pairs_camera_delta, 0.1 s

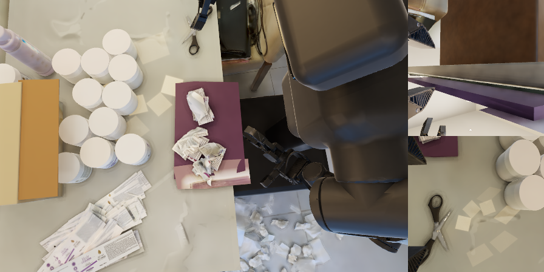R -36 -387 764, -34 16 93, 2 -98 17, 108. L 160 -19 923, -78 -61 11, -1 -17 -99, 60. Camera 880, 0 -17 -99

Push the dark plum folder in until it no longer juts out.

R: position x=+0 y=+0 z=+0 rotation rx=+0.0 ry=+0.0 rz=+0.1 | L: position x=-27 y=+4 z=-2 rotation rx=-0.1 ry=-0.4 rz=+0.0
